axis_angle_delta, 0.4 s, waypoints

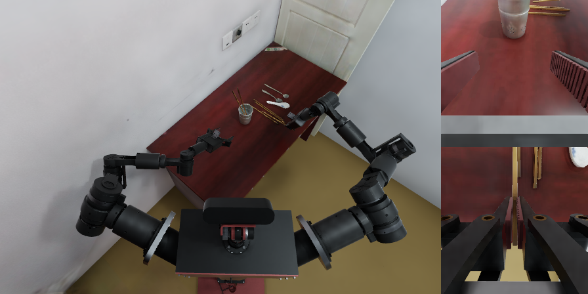R 628 -312 96, 38 11 -92, 73 -64 23, 5. L 560 40 112, 67 -47 -58, -57 -82 1, 84. Camera -170 24 1293, 48 3 -88, 2 -100 -2

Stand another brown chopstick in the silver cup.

right position: 2.9 1.5 11.1; rotation: -0.86 -0.25 0.45 34.6; gripper: 0.0
left position: 0.0 0.0 0.0; gripper: 8.5
